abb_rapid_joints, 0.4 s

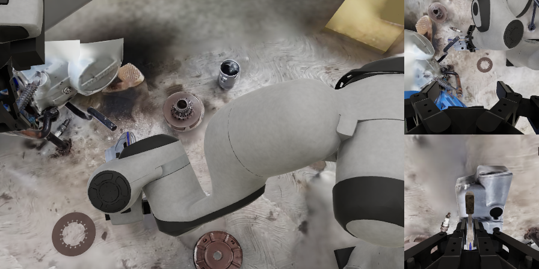R joints 52 28 12 -118 -51 146 -120, 311 224 84, 39 1 -92, 1 100 1, 10. L joints 0 -43 0 -125 -1 82 45, 299 304 521, 0 -1 -100, -100 2 0, 85. Camera 0 104 1019, 37 -6 -93, -17 -99 0
T_ROB_R: MoveAbsJ [52.3,27.7,11.6,-118.0,-51.1,146.3,-119.6], vmax, fine, tool0;
T_ROB_R: g_MoveTo 10.3;
T_ROB_L: MoveAbsJ [-0.3,-43.4,-0.5,-125.1,-0.5,81.8,45.1], vmax, fine, tool0;
T_ROB_L: g_MoveTo 84.9;

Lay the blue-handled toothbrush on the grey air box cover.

T_ROB_R: MoveAbsJ [52.3,27.9,11.2,-117.4,-51.5,146.1,-120.3], vmax, fine, tool0;
T_ROB_R: g_MoveTo 0.5;
